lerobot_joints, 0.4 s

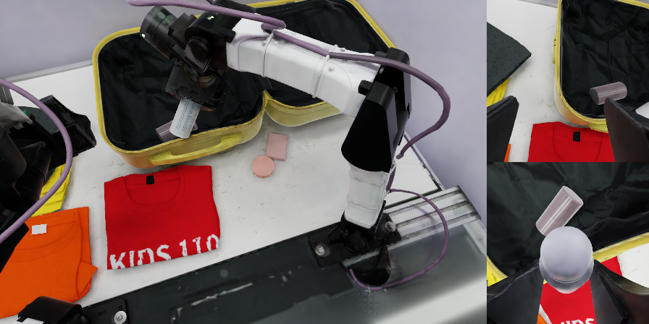R joints 42 104 104 -64 23 75, 339 -41 208, 56 -2 -83, -52 -79 -33, 43. L joints -30 47 44 -12 -24 -21, 293 202 267, 97 -8 -24, -2 -97 25, 91. Camera -117 -8 719, 47 -15 -87, -31 -95 -1
{"right_j1.pos": 42.2, "right_j2.pos": 104.4, "right_j3.pos": 104.1, "right_j4.pos": -64.2, "right_j5.pos": 22.7, "right_j6.pos": 75.2, "right_grip.pos": 47, "left_j1.pos": -30.4, "left_j2.pos": 47.0, "left_j3.pos": 44.2, "left_j4.pos": -12.4, "left_j5.pos": -24.5, "left_j6.pos": -21.4, "left_grip.pos": 100}

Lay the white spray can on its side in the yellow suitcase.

{"right_j1.pos": 33.0, "right_j2.pos": 114.9, "right_j3.pos": 113.1, "right_j4.pos": -59.5, "right_j5.pos": 2.7, "right_j6.pos": 74.7, "right_grip.pos": 26, "left_j1.pos": -30.4, "left_j2.pos": 47.0, "left_j3.pos": 44.2, "left_j4.pos": -12.4, "left_j5.pos": -24.5, "left_j6.pos": -21.4, "left_grip.pos": 100}
